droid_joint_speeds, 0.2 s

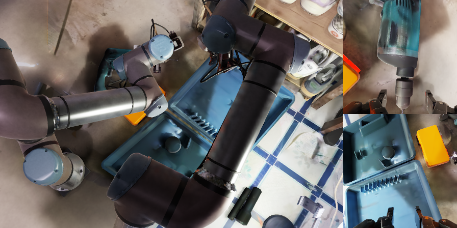R joints 108 -52 38 -65 -92 36, 616 72 323, -17 -9 -98, 27 95 -14, 37. L joints 72 -76 114 -133 -67 31, 579 324 108, 21 34 -92, 69 62 38, 64. Camera 232 -101 1129, 20 20 -96, 70 -71 0

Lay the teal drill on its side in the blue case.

[0.00, 0.00, 0.00, 0.00, 0.00, 0.00, 0.58, 0.00, -0.01, 0.00, 0.00, 0.00, -0.01, 0.28]
